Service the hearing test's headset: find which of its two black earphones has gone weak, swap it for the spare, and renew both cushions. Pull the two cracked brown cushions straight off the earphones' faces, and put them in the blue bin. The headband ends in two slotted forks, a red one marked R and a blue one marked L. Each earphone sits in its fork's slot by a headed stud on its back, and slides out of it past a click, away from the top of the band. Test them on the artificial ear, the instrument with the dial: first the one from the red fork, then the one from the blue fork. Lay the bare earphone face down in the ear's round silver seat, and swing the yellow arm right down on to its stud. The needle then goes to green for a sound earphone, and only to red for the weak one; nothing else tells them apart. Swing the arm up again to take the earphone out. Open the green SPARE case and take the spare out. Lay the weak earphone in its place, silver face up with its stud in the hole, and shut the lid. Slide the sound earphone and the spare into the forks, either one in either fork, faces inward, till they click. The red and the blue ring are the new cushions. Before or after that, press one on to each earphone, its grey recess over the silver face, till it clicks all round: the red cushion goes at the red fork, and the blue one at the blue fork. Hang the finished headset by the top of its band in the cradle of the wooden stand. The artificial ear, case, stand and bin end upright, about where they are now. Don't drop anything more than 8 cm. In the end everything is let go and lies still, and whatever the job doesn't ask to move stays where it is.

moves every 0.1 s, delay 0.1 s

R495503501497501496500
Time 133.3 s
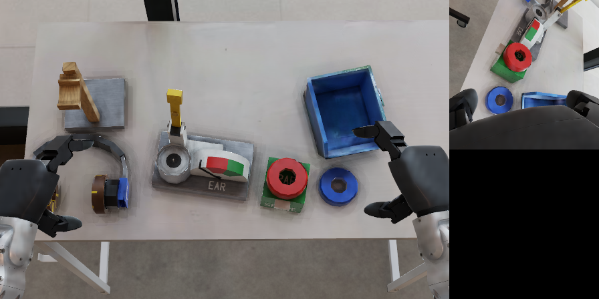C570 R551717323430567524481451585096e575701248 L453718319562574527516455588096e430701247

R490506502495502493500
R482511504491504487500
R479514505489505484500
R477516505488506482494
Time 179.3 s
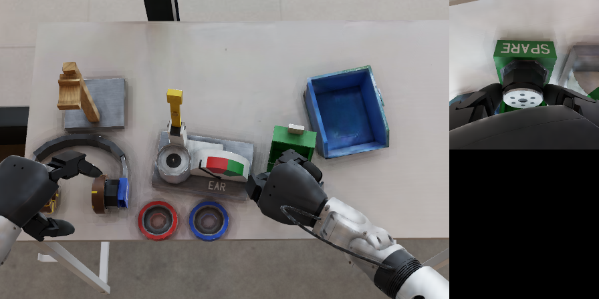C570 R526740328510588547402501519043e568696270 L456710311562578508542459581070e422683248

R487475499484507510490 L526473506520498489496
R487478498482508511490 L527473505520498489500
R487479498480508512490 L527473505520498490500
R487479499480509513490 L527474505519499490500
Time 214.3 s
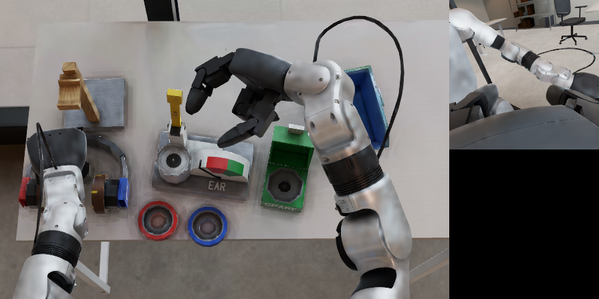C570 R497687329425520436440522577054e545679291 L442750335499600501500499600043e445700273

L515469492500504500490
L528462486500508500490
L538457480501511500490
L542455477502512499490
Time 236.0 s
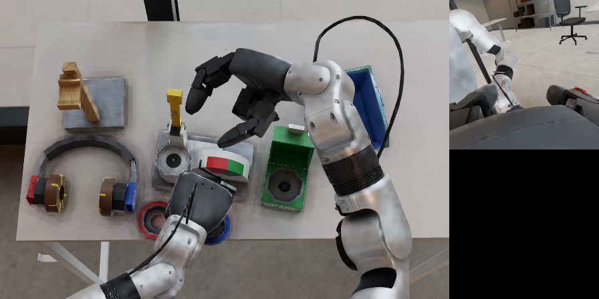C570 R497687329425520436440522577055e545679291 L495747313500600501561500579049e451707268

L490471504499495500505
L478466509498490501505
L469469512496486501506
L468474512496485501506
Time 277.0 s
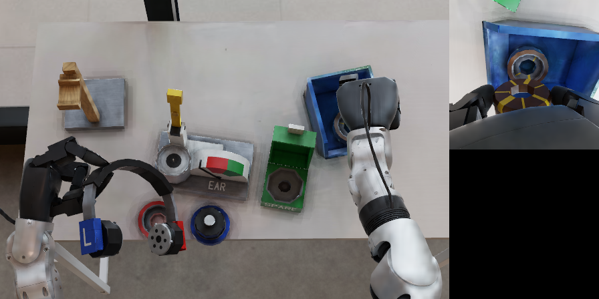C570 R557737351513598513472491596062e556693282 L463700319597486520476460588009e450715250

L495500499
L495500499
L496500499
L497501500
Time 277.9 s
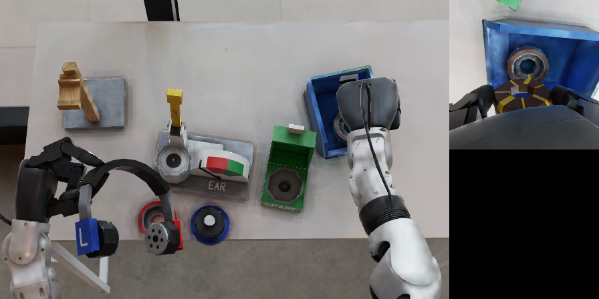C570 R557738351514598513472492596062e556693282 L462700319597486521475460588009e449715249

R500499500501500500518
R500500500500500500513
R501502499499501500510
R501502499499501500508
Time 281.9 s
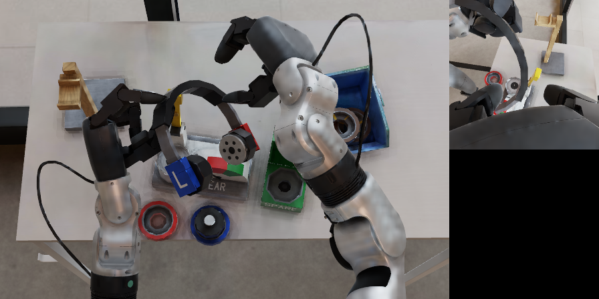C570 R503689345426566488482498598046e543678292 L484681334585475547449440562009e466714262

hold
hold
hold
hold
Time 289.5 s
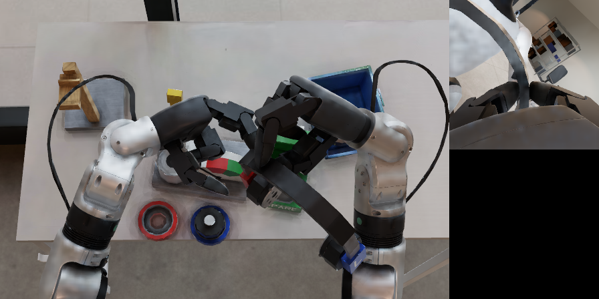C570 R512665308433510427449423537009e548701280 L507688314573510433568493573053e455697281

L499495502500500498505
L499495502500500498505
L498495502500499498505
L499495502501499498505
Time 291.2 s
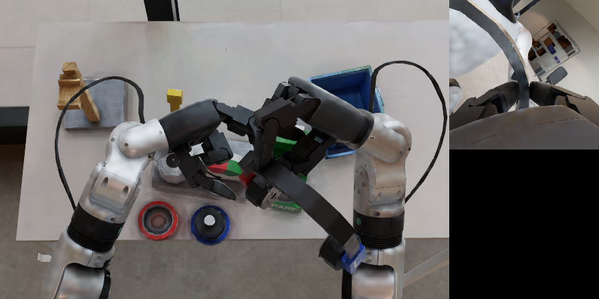C570 R511665307433509426448423537009e548701280 L510687312572511432569494572054e456697281

L507504493
L507504494499501502500
L507503494
L504503496
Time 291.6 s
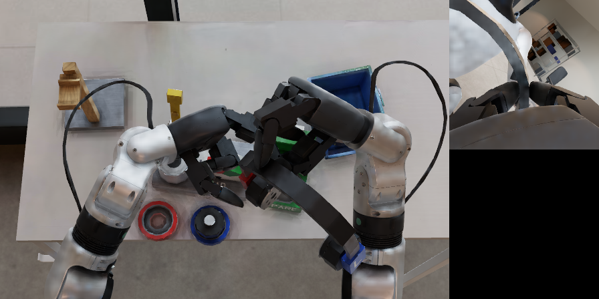C570 R511665307433509426448423537009e548701280 L512687310571511431570496571054e456698281

L502502498
L501503499499500501469
L501503499499499501469
L501503500499499501477
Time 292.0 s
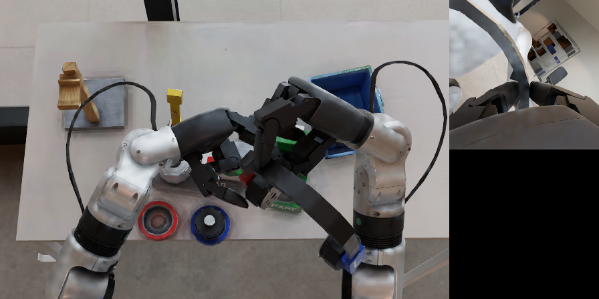C570 R511665307433509426448423537009e548701280 L513687310571511430570496571043e457698281

L500503499500500501484
L500502499500500501485
L500502499500500501485
hold
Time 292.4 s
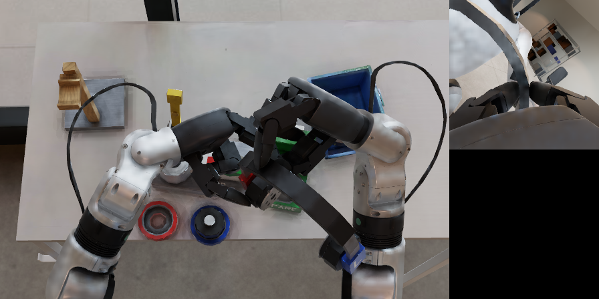C570 R511665307433509426448423537009e548701280 L513688309571511431570496572043e457698280

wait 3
L501504500
L501507500
L502512499
L503515499
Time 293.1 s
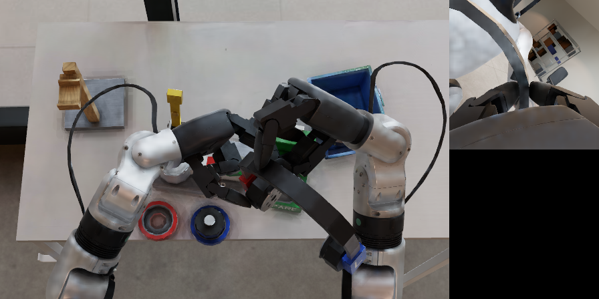C570 R512666307433509426448423538009e548701280 L513688309571512431570495571043e457699280

R500498500 L503514500
L502507501
L502507501
L502508501
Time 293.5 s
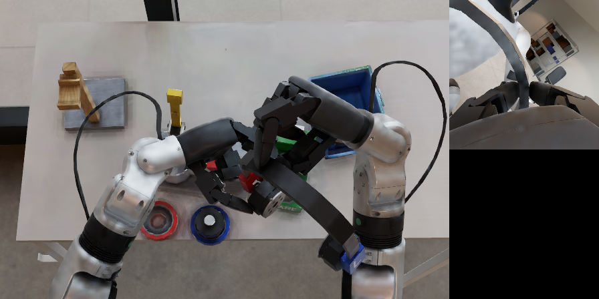C570 R511665308433509427449423538009e548701280 L514694308571511430570498571043e457701278

L502506501
L502506501
L502506501
L502506501
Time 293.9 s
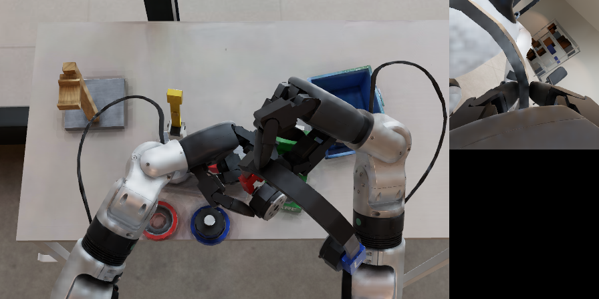C570 R511665307433509426449423537009e548701280 L514696308571512430570498571043e457702278

L502503501
L501501501
hold
hold
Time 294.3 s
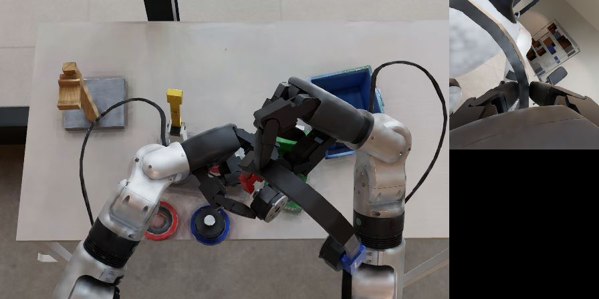C570 R511665307433509426449423537009e548701280 L515697308571512430570498571043e457702277

L500499502
L500499502
hold
hold
hold
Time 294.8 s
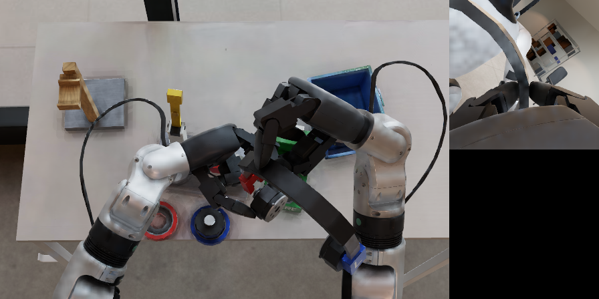C570 R512665307433509426449423537009e548701280 L515697308571511431570497571043e458702277

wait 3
R500493499 L499507503
R500486498 L497515506
R507484492 L489518512503501503490
R513487485 L482518516506501507490
R510492488 L480515515512501512490
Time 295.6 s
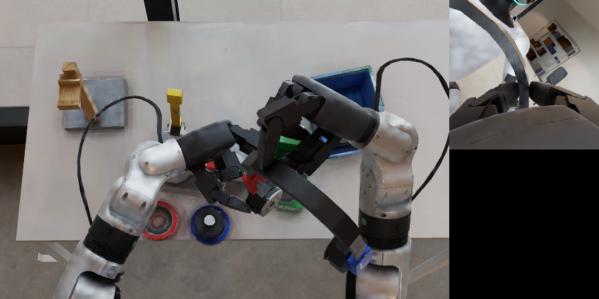C570 R514661305433510427448423537009e550700281 L512702312571516431570496571043e457701278

R504496494 L482514512515500514490
L484513509516501516490
L484513510517501516490
L484512510517500517490
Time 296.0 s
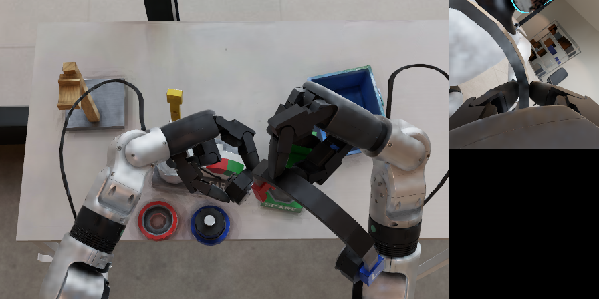C570 R515660303433509426448423537009e551700280 L505707317565544437571496570043e453698279

L484513510517500516490
L485511510517500516490
L485510510518501516490
L484510511518500516490
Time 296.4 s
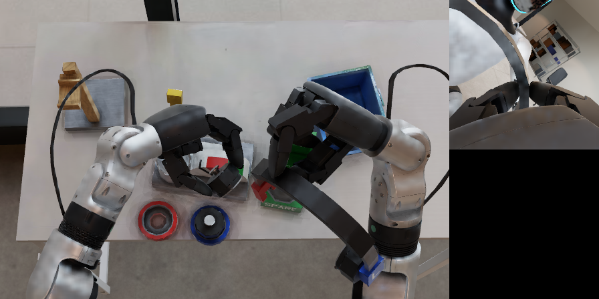C570 R515660303433509426448423537009e551700280 L500711320555564447572496570043e451696280

L484510511518500516490
L484510511518500516490
L484510511518501516490
L484510511518501517490
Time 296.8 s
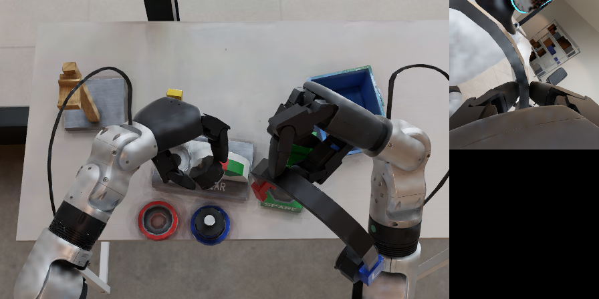C570 R515660303433509426448423537009e551700280 L494715324541583462573496569043e448694279

L484510511518500517490
L484509512519500516490
L484510512519500516490
L483511511518500516490
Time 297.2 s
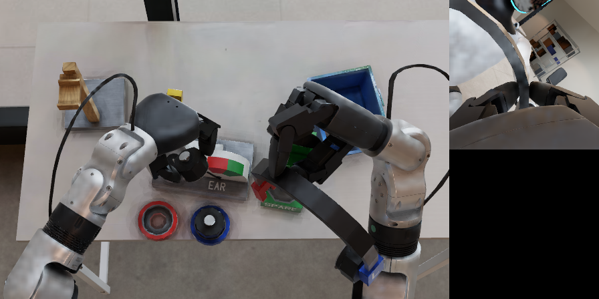C570 R515660303433509426448423537009e551700280 L489718327522596482574496567043e446693279

L482512511517499516490
L482511511517499516490
L482511511517499516490
L487507508512499511490
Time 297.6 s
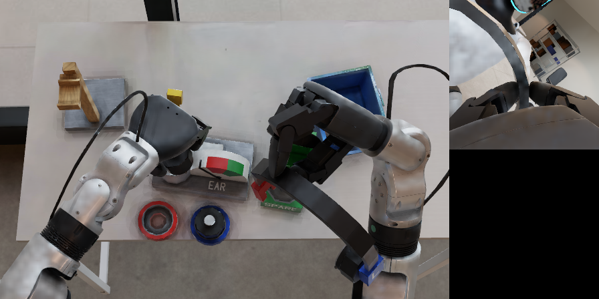C570 R515660303433509426449423537009e551700280 L484722331503600501575497566043e444694278

L488506507510499509490
L488505507510498508490
L488506507510498509490
L490504506509499508490
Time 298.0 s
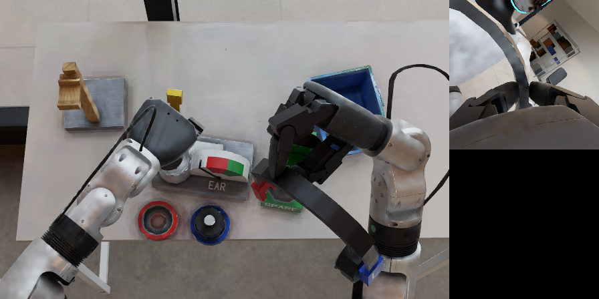C570 R515660303433509426449423537009e551700280 L481724333493599512576498565043e443694277

L490504506508499507490
L490504505507499506490
L489504505507498506490
L489504505507498506490
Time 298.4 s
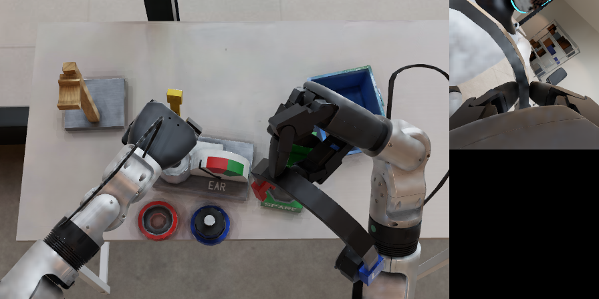C570 R515660303433509426449423537009e551700280 L479726334485597520576498565043e443695276

L491502504505498504490
L494500503503498502490
L495500502
L495500501
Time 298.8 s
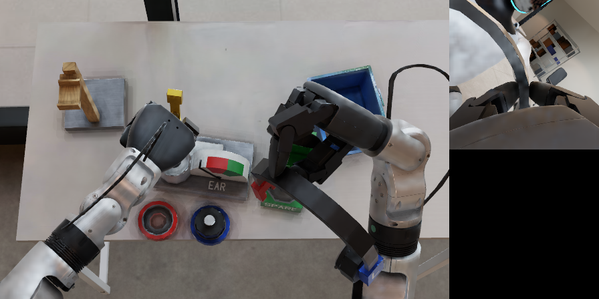C570 R515660303433509426449423537009e551700280 L478726335482596524576498565043e443695276

L496500501
L496500501
L497499501
L498499501
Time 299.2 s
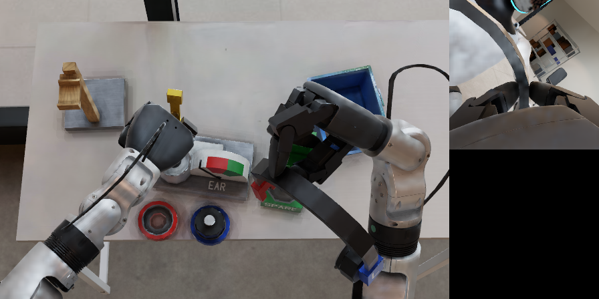C570 R515660303433509426449423537009e551700280 L477727335481595524575498566043e443695276

hold
hold
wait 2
L504504500
L509507500
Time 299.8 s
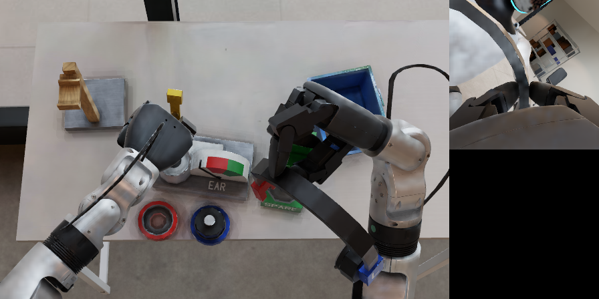C570 R515660303433509426449423537009e551700280 L478727335482595524575497566043e444696276

L511511500
L510512499
L509510499
L507509499
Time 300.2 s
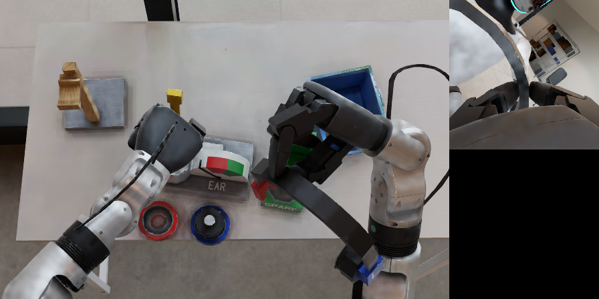C570 R515660303433509426449423537009e551700280 L481729335482595524575497566043e446697276

L507509499
L505508499
L503508499
L502509499
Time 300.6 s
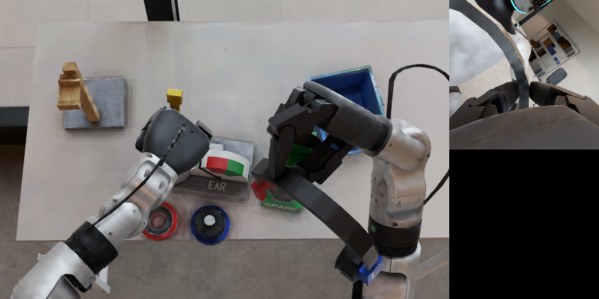C570 R515660303433509426449423537009e551700280 L483731335482595525575497566043e448698277

L502508499
L501506499
L501503499
L502503498
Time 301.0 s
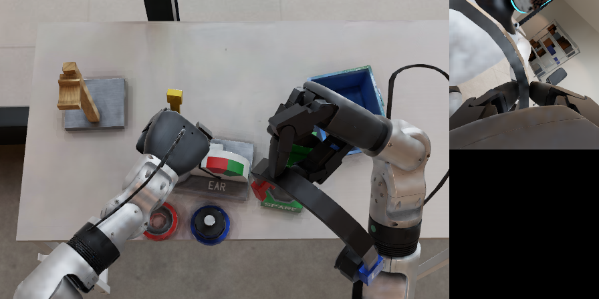C570 R515660303433509426449423537009e551700280 L483733335482595525575497566043e448698276

L502503498
L502502498
L501502499
hold
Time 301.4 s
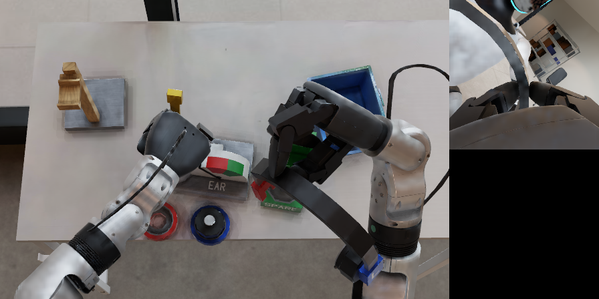C570 R515660303433509426449423537009e551700280 L483733335482595524575498566043e448699276

hold
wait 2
L501501500
L501502500
L500503500
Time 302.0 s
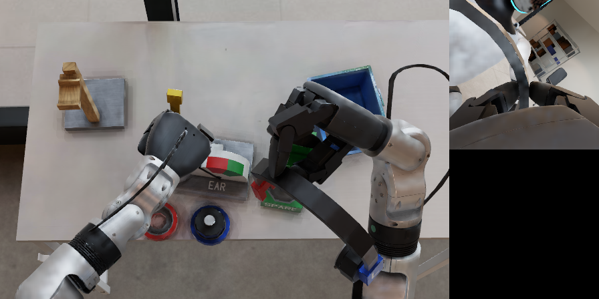C570 R515660303433509426449423537009e551700280 L484734335481595524575498566043e449699276

L500504499
L500504499
L500504499
L499503500
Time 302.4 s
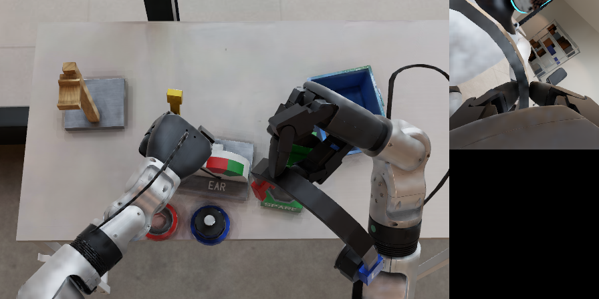C570 R515660303433509426449423537009e551700280 L484735335482595524575498566043e449699276

L499502500
hold
hold
hold
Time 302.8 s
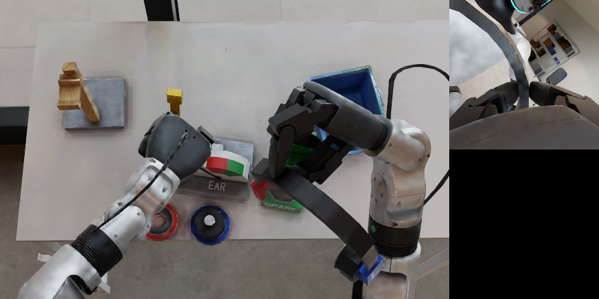C570 R515660303433509426449423537009e551700280 L483735335481595524575498566043e449699276

L500501500499500500514
L500501500499500500514
L501500500500500500510
L501499500500501500507
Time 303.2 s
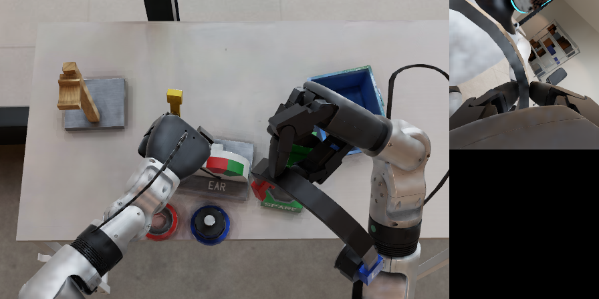C570 R515660303433509426449423537009e551700280 L483736334481595524575498566046e449699276

L501499500500501500506
L501499500500501500505
L500499501500500499505
L500499501500500500505
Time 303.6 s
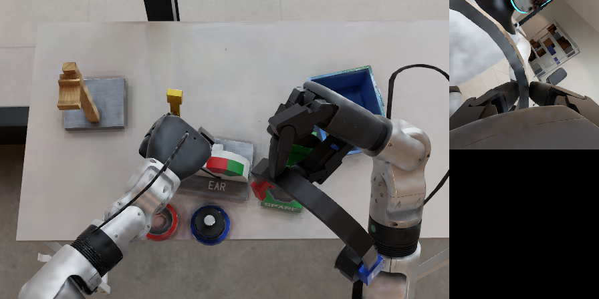C570 R515660303433509426449423537009e551700280 L484736334481595524575499566046e449699276

L500499501500500500505
L499490499500499500505
L499481498500499500505
L505465501500497495505
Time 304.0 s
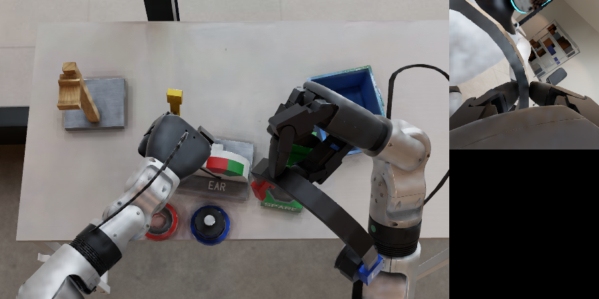C570 R515660303433509426449423537009e551700280 L483733334481595523575499566047e448698277

L510456505499495490505
L514451509499491484505
L514451511498489481505
L515450512498487480505
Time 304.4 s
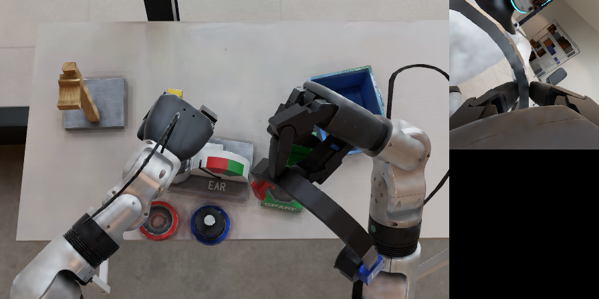C570 R515660303433509426449423537009e551700280 L487717337493597522568488572047e449695280

L515450513497487479500
L504464517497489481496
L491478522497490483500
L481499522497492488490
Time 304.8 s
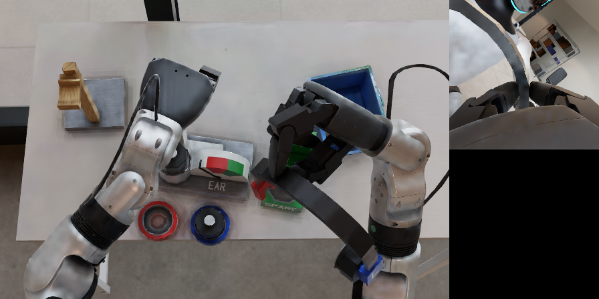C570 R515660303433509426449423537009e551700280 L489703343513597520554476581047e452691283

L482508519499495492491
L484513514499498496493
L486513511499498497500
L489509508
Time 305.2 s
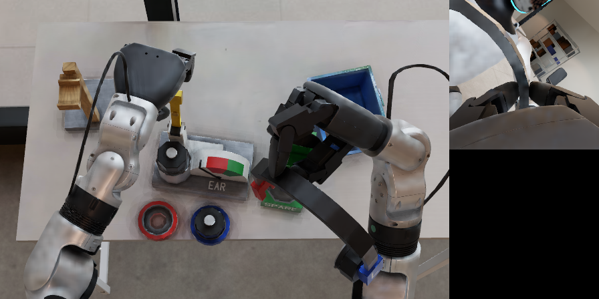C570 R515660303433509426449423537009e551700280 L483707349519596519548474584040e452691284

L494509504
L498509501
L500509501
L501511500
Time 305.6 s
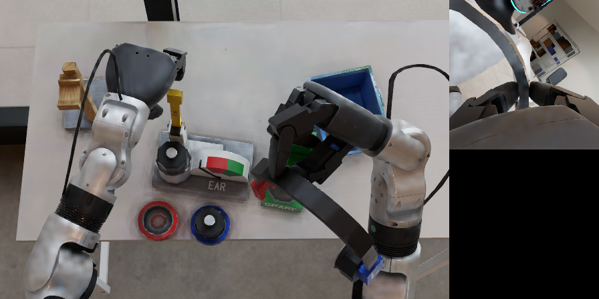C570 R515660303433509426449423537009e551700280 L482709350520596520546473584040e452691283

L501512499
L500511499
L500509499
L501506499
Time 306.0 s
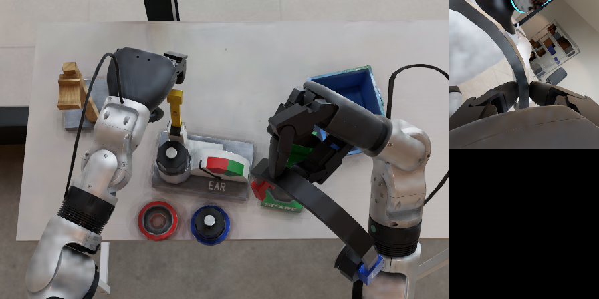C570 R515660303433509426449423537009e551700280 L482712350521596520546473584040e453692283

L501505499
L501503499
L500503499
L500503499
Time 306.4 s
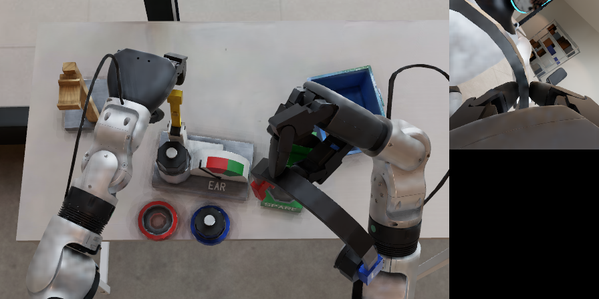C570 R515660303433509426449423537009e551700280 L482712350521596520546473584040e453692283

L501503499
hold
hold
hold
